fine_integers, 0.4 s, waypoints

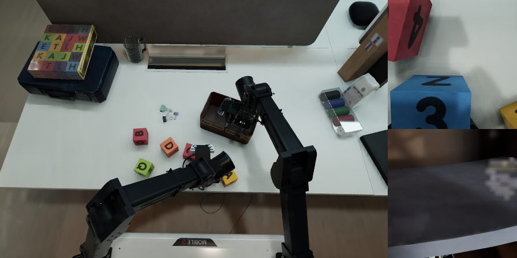R 480 -175 45, 8 2 -100, 90 -43 6, 6. L 282 -19 38, 32 3 -95, 4 -100 -1, 43. Camera 55 -1 895, 42 2 -91, 3 -100 0
47988,-17497,4456,26312,16614,1130,569,28157,-1949,3811,-30777,-552,-5127,4286

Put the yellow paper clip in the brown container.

47989,-17570,4499,26252,16717,1133,1802,28161,-1825,4474,-30743,-476,-5205,7626
